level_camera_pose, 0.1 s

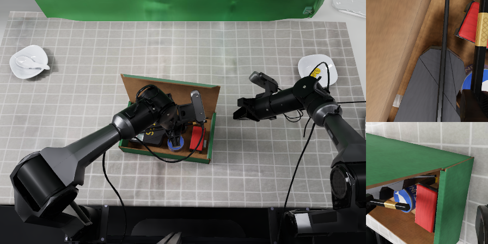R 149 751 290, -63 78 5, 77 63 -5, 0. L -29 748 257, 15 98 12, 18 9 -98, 6. Camera 856, -2 94 34, 100 2 0
R537688322437578505577563495000 L493687314515598512518509402006

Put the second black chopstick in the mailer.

R538689325436576508576564490000 L494687314515598513517510402000
